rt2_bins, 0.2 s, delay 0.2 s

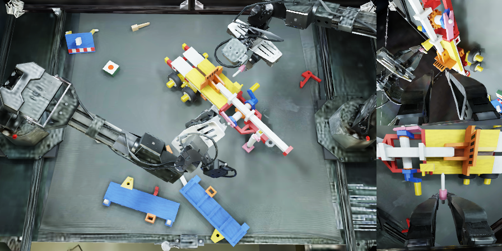R 136 -145 142, -19 17 -97, 71 71 -1, 12. L -8 -51 166, 79 -40 -47, -11 66 -74, 20. Camera -362 5 993, 35 0 -93, 1 -100 0

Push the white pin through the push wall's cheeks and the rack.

0 127 130 125 128 128 128 255 128 128 128 128 128 128 172
